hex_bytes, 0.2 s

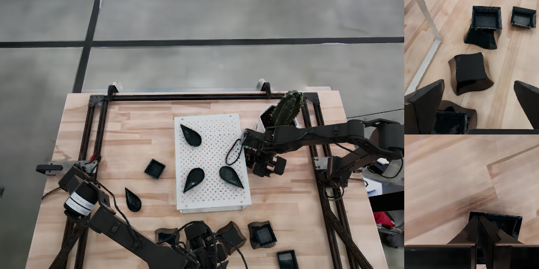R 195 892 250, -21 97 -10, -92 -16 35, 0. L 58 811 -38, 60 77 23, 38 -2 -93, 74. Camera 914, 0 92 39, 100 0 0

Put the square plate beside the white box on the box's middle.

8687DD8047BA8A197EFFF800800800800800800133
